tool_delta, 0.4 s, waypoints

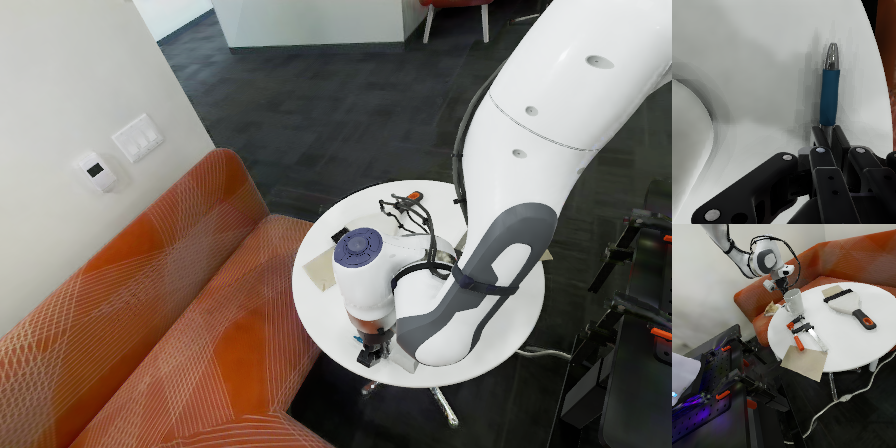R -43 699 284, 0 100 -1, -55 -1 -84, 9. Camera 718, -15 72 68, 98 20 0

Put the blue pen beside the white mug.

R499498499501499500491
